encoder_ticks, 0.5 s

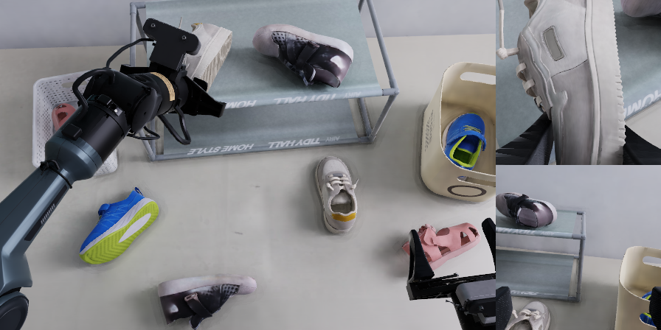R joints 8 2 0 6 9 -9, 187 -280 243, 99 11 -8, 12 -99 7, 100. L joints -29 94 -85 6 41 -5, 432 105 261, 64 -22 -74, -39 -92 -7, 38. Camera 9 8 855, 43 0 -90, 0 -100 0
2142,2067,2045,2121,2155,1940,100,1723,3121,1084,2119,2518,1990,38

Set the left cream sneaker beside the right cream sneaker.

2142,2067,2045,2121,2155,1940,100,1611,3000,1311,2297,2315,2025,0
